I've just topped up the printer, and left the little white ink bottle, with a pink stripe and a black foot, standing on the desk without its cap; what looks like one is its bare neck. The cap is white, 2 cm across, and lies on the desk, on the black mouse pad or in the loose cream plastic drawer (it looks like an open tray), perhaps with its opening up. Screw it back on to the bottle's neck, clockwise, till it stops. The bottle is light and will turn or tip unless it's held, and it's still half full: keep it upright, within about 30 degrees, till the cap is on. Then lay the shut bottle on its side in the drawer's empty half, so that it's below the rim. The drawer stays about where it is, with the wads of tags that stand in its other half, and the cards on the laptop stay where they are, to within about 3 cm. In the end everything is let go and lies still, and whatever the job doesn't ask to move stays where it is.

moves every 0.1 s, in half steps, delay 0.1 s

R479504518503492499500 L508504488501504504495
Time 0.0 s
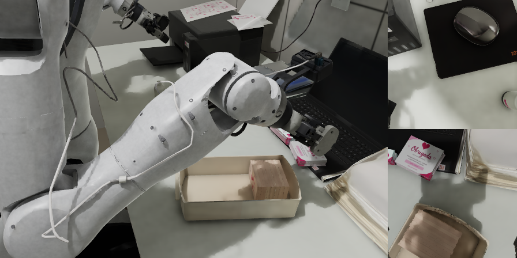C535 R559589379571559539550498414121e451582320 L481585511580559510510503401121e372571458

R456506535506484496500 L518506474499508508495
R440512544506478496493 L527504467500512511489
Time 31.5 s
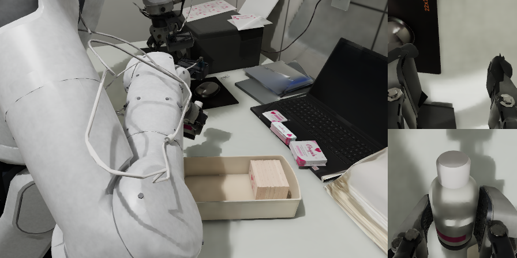C535 R501608408522582554590504457040e487557296 L483593468513599503407513466059e440467500

R543494403448504520490
R546496402448504520490
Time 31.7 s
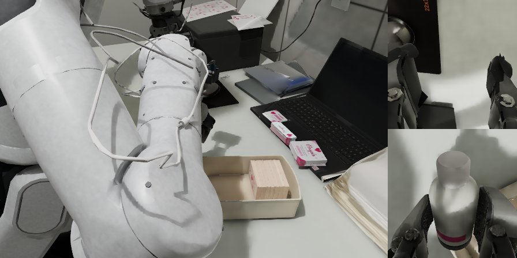C535 R503607398514592537590504456040e491553296 L483593468513599503407513466059e440467500

R546496402446506521490
R542516407450506521490
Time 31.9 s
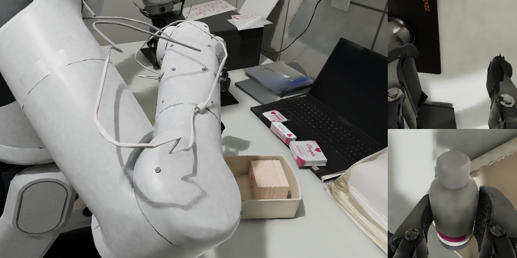C535 R507608387506598517589503454040e496549298 L483593468513599503407513466059e440467500

R539534414453504517490
R530572439469504510490e545450518
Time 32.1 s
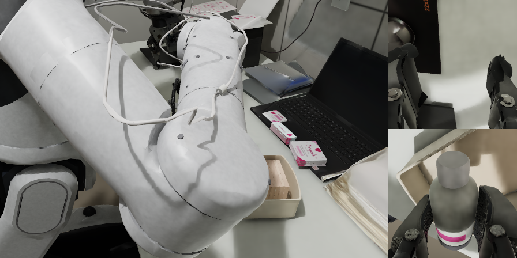C535 R509612379497600501588503453040e502544300 L483593468513599503407513466059e440467500

R523598472487502500490
R502586488
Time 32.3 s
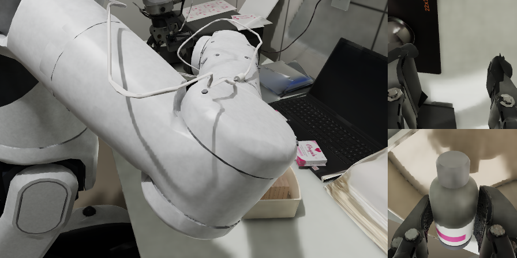C535 R513621376498600497588500452039e504542302 L483593468513599503407513466059e440467500

R493562491
R499536496e507498509
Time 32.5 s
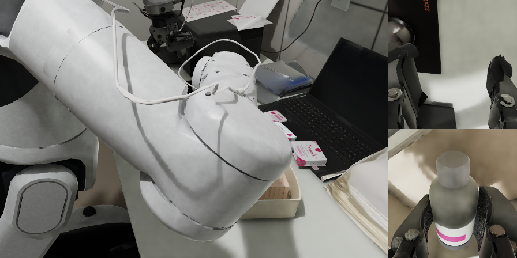C535 R512627376498600496588500452039e504543303 L483593468513599503407513466059e440467500

R498526495e512490508
R505510498
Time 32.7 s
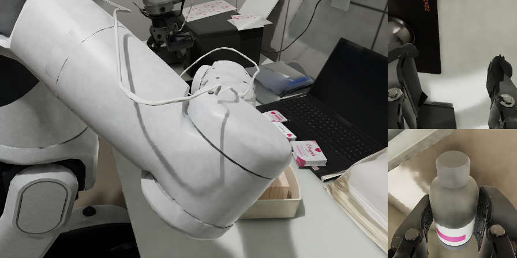C535 R511630375497600496588501453039e505543304 L483593468513599503407513466059e440467500

R504502499
hold
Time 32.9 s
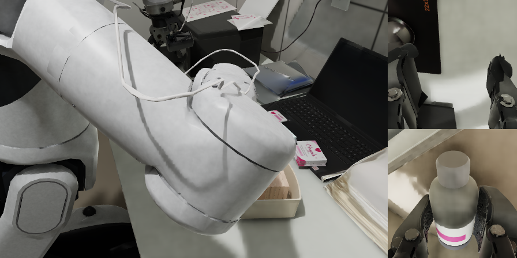C535 R511630375497600496588500453039e505543304 L483593468513599503407513466059e440467500

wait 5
R501500498500500500517
R501500498500500500517
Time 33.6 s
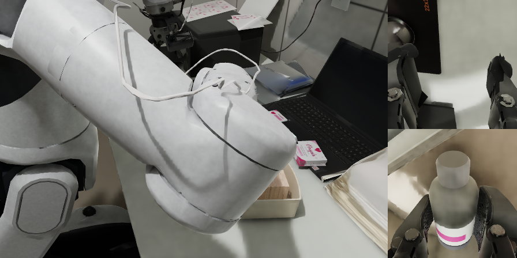C535 R512630375498600496588500452040e505542304 L483593468513599503407513466059e440467500

R501500498500500500515
hold
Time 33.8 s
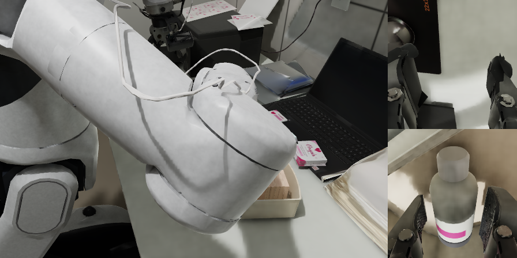C535 R512630375498600496588500452055e505542304 L483593468513599503407513466059e440467500

hold
hold
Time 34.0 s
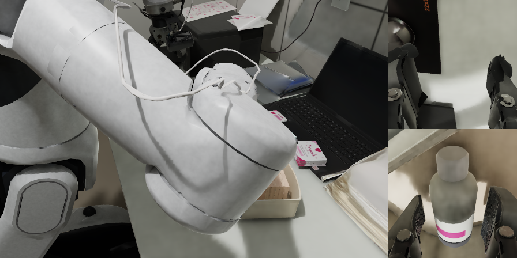C535 R512630375498600496588500452055e505542304 L483593468513599503407513466059e440467500

hold
R499478502
R499456502
R503428503
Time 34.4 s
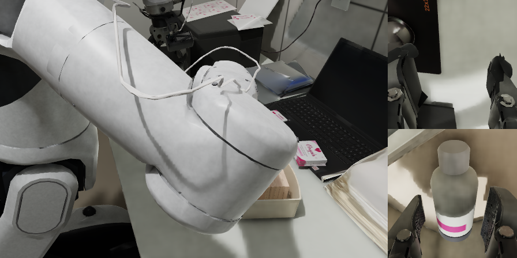C535 R511626375497600495588500453055e506541303 L483593468513599503407513466059e440467500

R505414504
R506406506e519446494
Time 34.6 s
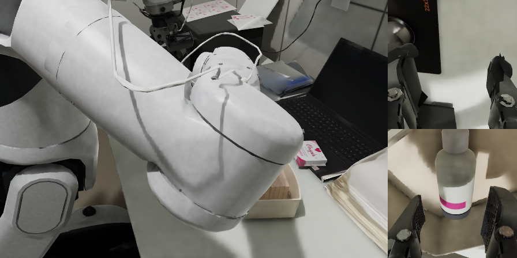C535 R511618375497600495588501452055e507537302 L483593468513599503407513466059e440467500

R506406506e520442497
R510424501
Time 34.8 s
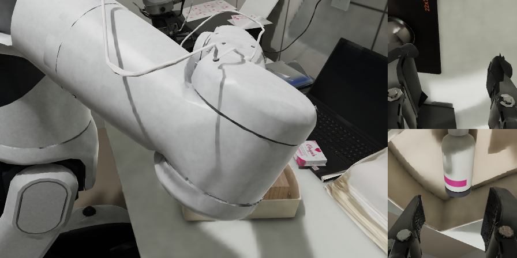C535 R511611375496600496588501452055e508534302 L483593468513599503407513466059e440467500

R506444502
R502472501
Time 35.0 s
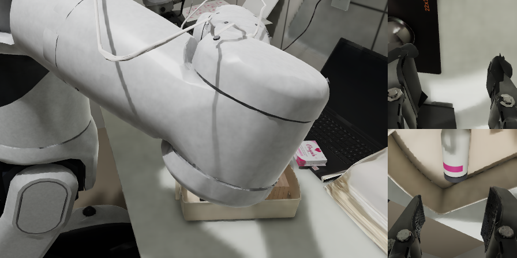C535 R512603375497600496588500452055e509530301 L483593468513599503407513466059e440467500

R504490501e506484502
Re506488502
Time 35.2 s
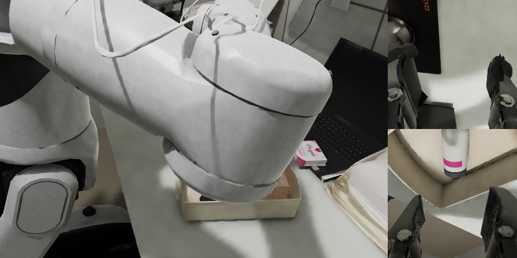C535 R512602376497600496588501453055e509528301 L483593468513599503407513466059e440467500

hold
hold
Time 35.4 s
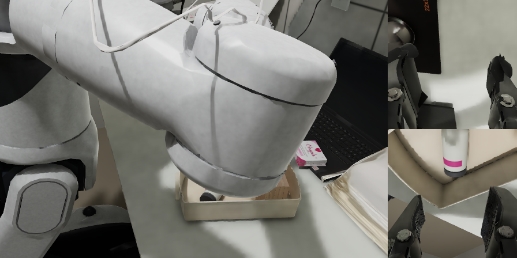C535 R512602376497600496588500453055e509527301 L483593468513599503407513466059e440467500

hold
hold
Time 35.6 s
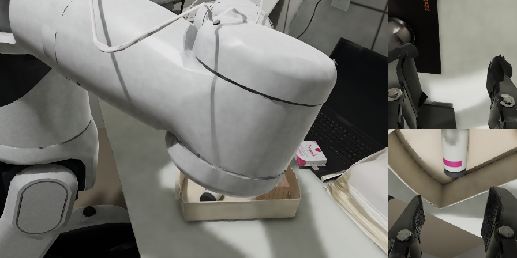C535 R512601376498600496588500453055e509527301 L483593468513599503407513466059e440467500

hold
hold
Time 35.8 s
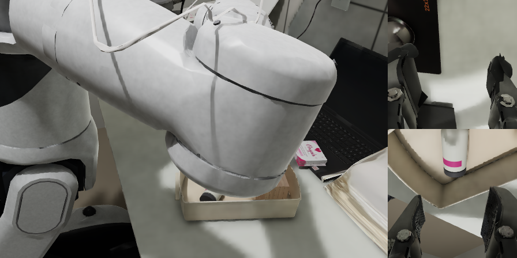C535 R512601376498600496588500452055e509527301 L483593468513599503407513466059e440467500

hold
hold
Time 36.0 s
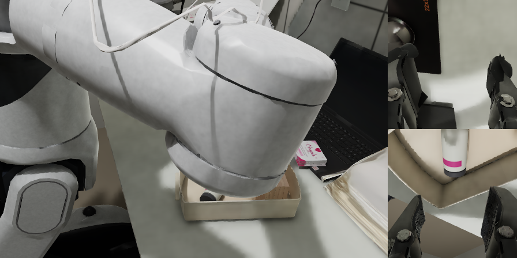C535 R512602376498600496588500452055e509527301 L483593468513599503407513466059e440467500

hold
hold
